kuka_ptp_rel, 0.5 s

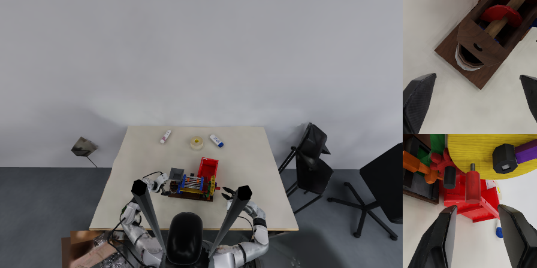R joints -42 -67 44 36 6 -60 13, 334 -166 113, 59 77 -24, 50 -12 86, 35. L joints -70 64 -48 24 -36 44 -60, 346 177 79, 24 -51 -82, -80 -59 13, 81. Camera -49 -47 1061, 65 3 -76, 6 -100 1

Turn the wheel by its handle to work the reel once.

R: PTP_REL {A1 -2.04, A2 2.95, A3 0.45, A4 -0.38, A5 -1.84, A6 3.38, A7 -0.18}
R: GRIP(36.0)
L: PTP_REL {A1 0.22, A2 0.01, A3 -0.02, A4 -0.01, A5 -0.04, A6 0.01, A7 0.15}
L: GRIP(82.6)
